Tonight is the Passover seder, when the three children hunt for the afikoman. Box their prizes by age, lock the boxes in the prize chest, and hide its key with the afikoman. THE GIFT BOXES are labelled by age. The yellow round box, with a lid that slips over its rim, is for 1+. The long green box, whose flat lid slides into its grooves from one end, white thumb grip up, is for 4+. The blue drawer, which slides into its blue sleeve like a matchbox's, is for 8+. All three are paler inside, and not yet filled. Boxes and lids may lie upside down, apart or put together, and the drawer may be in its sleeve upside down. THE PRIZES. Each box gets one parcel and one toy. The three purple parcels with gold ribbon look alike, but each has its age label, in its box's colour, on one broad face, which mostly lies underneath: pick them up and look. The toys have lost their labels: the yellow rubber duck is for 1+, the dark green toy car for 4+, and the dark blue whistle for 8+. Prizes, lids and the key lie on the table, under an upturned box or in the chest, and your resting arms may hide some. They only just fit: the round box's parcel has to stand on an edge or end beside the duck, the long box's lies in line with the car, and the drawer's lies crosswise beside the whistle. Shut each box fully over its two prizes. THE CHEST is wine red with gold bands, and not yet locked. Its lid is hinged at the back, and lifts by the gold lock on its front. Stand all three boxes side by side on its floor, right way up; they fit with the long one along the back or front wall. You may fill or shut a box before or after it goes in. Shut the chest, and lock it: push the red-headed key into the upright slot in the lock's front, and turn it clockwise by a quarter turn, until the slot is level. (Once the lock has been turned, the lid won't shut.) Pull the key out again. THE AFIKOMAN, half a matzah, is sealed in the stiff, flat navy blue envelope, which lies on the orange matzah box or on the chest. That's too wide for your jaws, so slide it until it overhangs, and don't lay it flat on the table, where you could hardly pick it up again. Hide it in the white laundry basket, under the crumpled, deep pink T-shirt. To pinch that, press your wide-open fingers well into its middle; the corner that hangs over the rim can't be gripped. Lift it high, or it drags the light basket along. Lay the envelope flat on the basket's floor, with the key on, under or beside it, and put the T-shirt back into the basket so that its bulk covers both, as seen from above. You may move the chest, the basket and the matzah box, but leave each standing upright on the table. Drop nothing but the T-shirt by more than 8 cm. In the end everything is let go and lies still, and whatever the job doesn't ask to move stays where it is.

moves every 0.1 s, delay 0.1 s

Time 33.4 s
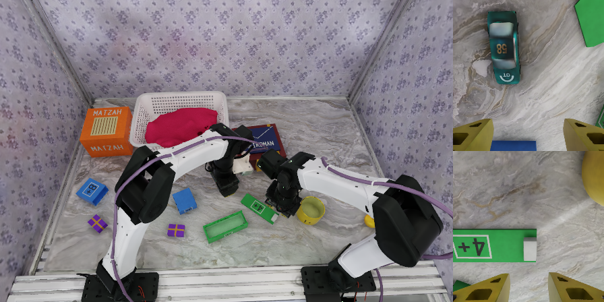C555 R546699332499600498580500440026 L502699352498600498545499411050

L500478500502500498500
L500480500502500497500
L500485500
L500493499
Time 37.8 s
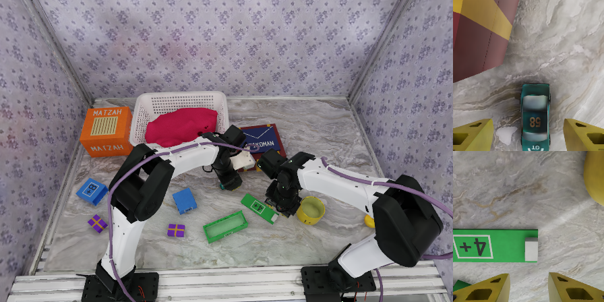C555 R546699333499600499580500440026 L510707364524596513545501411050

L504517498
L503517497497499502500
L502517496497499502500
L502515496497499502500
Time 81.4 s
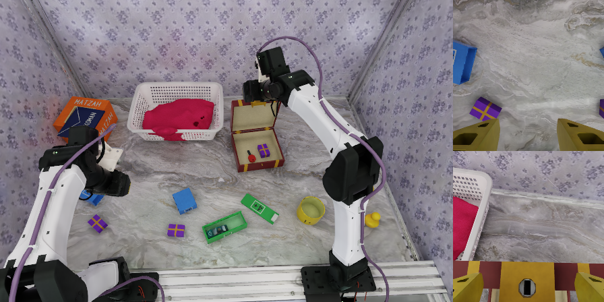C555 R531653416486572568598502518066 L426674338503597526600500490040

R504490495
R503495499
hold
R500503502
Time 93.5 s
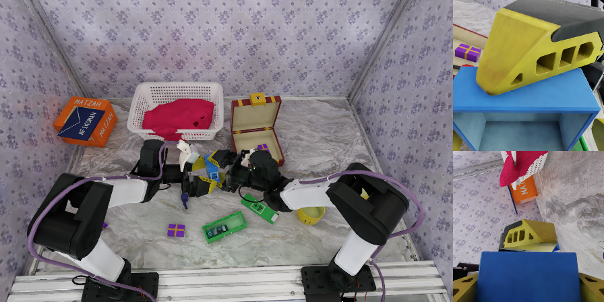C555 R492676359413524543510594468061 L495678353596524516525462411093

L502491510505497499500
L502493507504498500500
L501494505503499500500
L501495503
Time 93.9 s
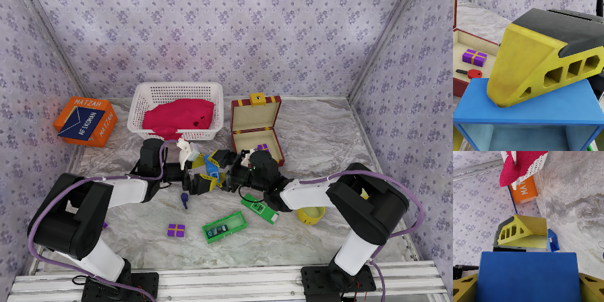C555 R492676359413524543510594468061 L495677355595523520527465411093

L500496501
L500498500
L500498500
L500498500
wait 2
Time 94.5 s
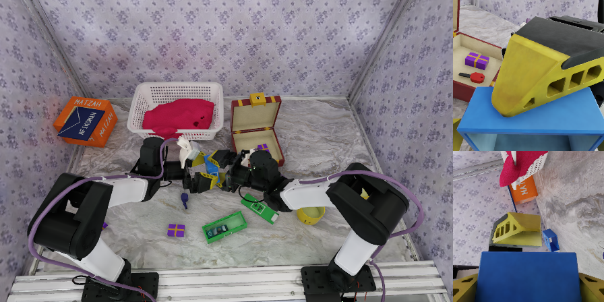C555 R492676359413524543510594468061 L496676356595523521528466410093

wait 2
L489499494499502500500
L478498489498503500500
L471496486498504500500
L466495485498503500500
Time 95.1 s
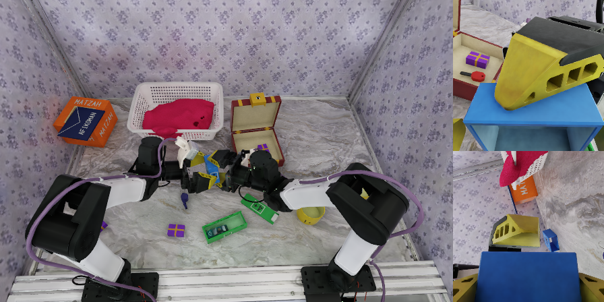C555 R492676359413524543510594468061 L493675356595523521528466410093

L470496485498503500500
L473497487498503499500
L483499488498503499500
L491501489498503499500
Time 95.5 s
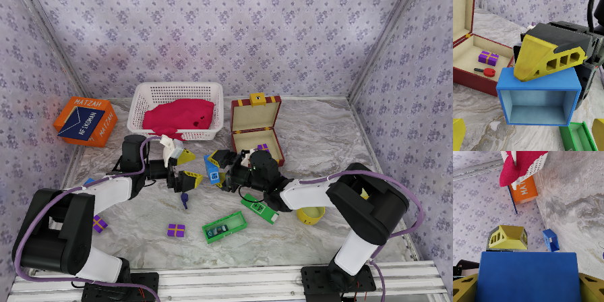C555 R492676359413524543510594468061 L484672355594524523530468410093

L497500489498504499500
L498499491498504498500
L498499491499503498500
L498498492499503498500
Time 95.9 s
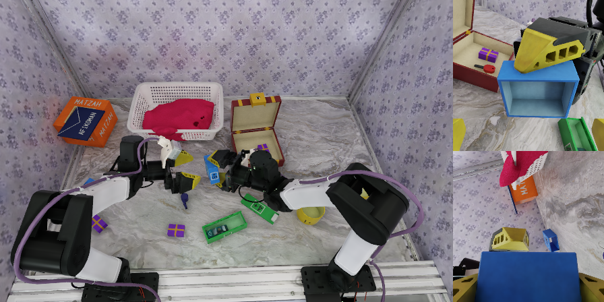C555 R492676359413524543510594468061 L483673354594524522530467410093

L498499494
L498500495
L499502497
L499502498
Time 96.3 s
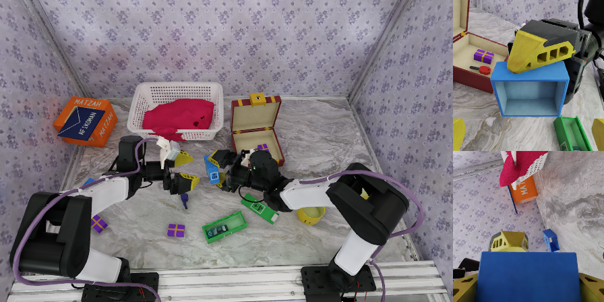C555 R492676359413524543510594468061 L482672353595523520527466410093

L499502499
L499502499
hold
hold
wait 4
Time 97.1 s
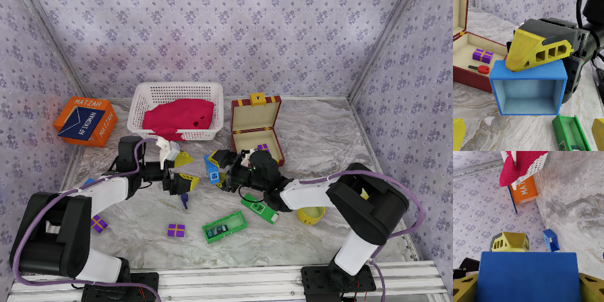C555 R492676359413524543510594468061 L482672352595523520527466410093

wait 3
L503500503
L506499505501499500500
L509500506
L511501507
L513503507501498499500
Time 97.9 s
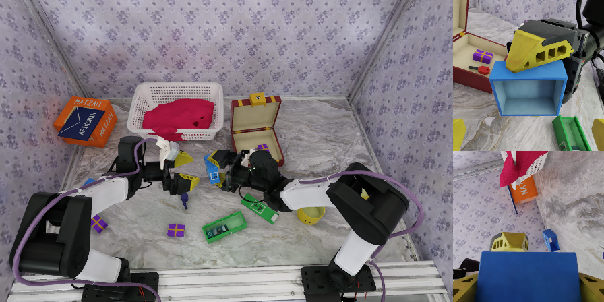C555 R492676359413524543510594468061 L482672352595522520527466410093

L514506507
L514508508
L514509510498497501500
L514509510498497501500
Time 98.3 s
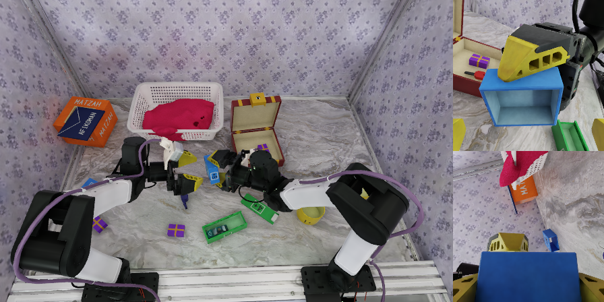C555 R492676359413524543510594468061 L485671352596520519525467409093

L513509510498497501500
L513508511499497501500
L513508511499497501500
L515508511499497501500
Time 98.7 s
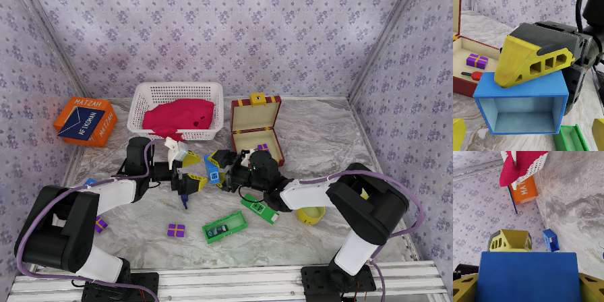C555 R492676359413524543510594468061 L488673353596521519525467409093

L517507512500497501500
L518507511500497501500
L519507511
L515505512500497500500
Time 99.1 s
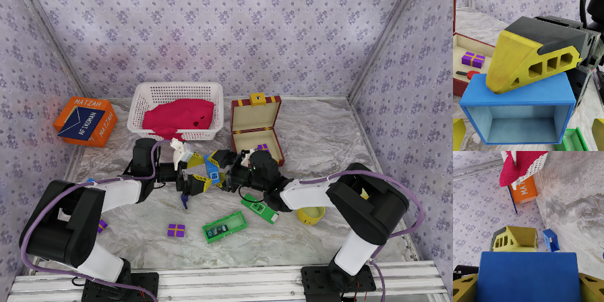C555 R492676359413524543510594468061 L492675353596522518525466409093

L510503512500497500500
L506501512501496500500
L506500512501497500500
L506500511501497500500
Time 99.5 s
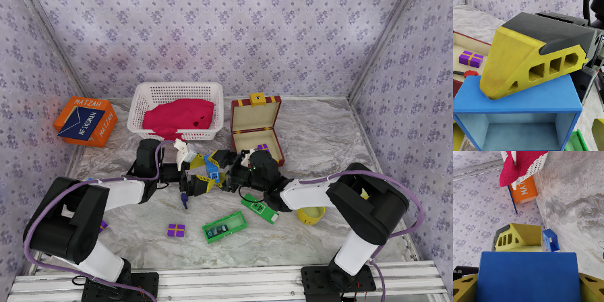C555 R492676359413524543510594468061 L494675353596522518525465410093

L506500511501497500500
L506500510
L504498508
L502497505
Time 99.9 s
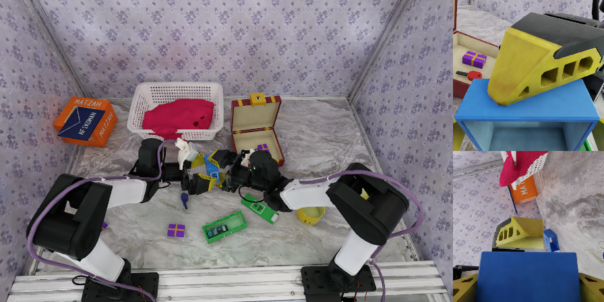C555 R492676359413524543510594468061 L495676355596522520527465410093

L501498502
hold
hold
hold
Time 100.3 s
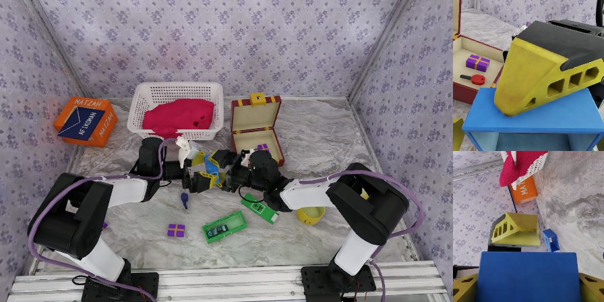C555 R492676359413524543510594468061 L495675356595522521528466410093

hold
L500501499500500500468
L500501499500500500468
L500501499500500500483
L499501501500500501493
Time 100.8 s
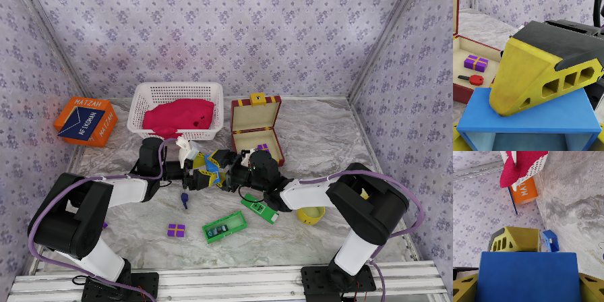C555 R492676359413524543510594468061 L495675356596521520527466410068

L499501501500500501493
L499501501500500501493
hold
hold
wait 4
